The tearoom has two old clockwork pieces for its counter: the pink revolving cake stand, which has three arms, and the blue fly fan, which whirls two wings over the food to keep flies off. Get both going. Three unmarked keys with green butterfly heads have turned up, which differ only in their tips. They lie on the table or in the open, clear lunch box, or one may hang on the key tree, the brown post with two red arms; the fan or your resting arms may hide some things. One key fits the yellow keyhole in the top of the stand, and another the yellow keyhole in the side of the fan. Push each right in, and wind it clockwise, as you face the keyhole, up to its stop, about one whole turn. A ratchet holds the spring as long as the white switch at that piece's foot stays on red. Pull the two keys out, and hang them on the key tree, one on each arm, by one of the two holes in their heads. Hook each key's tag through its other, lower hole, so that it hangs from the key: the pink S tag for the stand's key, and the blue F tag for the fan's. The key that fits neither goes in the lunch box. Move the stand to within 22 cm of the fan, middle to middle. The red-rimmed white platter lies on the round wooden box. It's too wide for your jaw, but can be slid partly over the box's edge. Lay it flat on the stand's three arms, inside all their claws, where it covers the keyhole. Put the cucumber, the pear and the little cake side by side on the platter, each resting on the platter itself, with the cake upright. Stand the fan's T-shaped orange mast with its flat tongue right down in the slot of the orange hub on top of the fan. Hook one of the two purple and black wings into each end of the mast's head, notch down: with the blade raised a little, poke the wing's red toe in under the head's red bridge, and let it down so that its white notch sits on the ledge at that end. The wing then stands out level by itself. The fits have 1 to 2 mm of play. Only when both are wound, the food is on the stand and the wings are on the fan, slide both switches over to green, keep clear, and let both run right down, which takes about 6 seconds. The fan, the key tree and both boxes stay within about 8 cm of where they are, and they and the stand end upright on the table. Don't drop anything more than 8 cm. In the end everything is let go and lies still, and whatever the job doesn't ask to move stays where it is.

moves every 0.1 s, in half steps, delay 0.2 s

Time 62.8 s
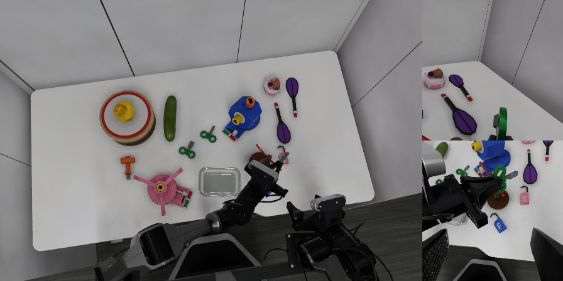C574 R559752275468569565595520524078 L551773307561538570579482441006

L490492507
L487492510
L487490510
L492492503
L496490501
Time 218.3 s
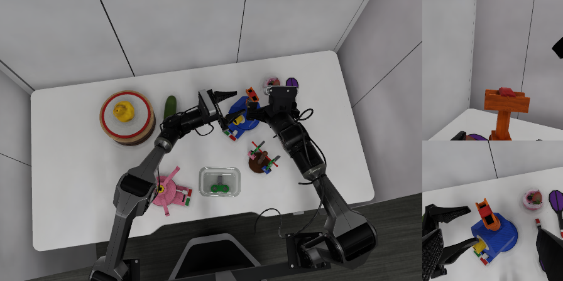C574 R535747346483570569598517507089 L520770357591505542542495409064

L378534607463422518500
L377560587462414539500
L384576559460412553500
L389586510454420568500
L394590470446426571500
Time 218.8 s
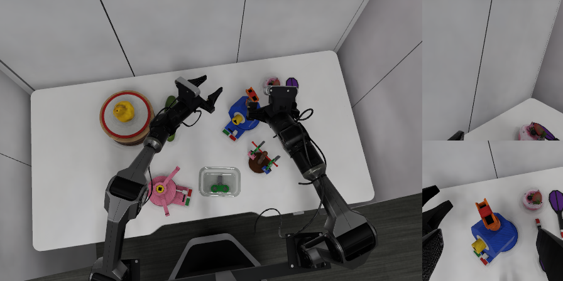C574 R535747346483570569598517507089 L495776377555531578583490445064

L392588432442434565500
L386582414441436558500
L395574406445446547500
L410568405450454536500
L431558417458464524500
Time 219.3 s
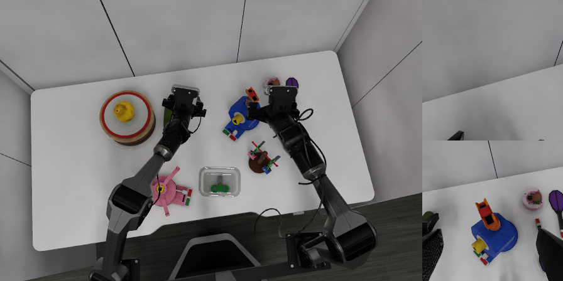C574 R535747346483570569598517507089 L474792365497572570597518486064

L447550427465472520500
L464536447475482514500
L477528460482488509500
L487516477489494506500
L495508486494496505500
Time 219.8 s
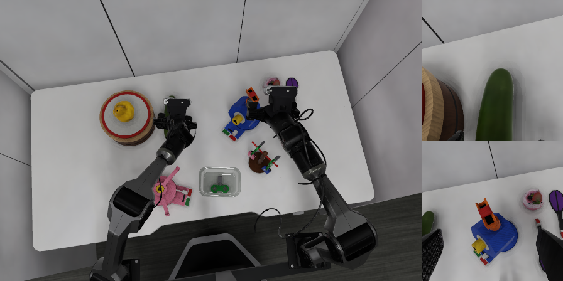C574 R535747346483570569598517507089 L464801353476584549596527500064

L497504492
L498502494
L499502496
hold
hold
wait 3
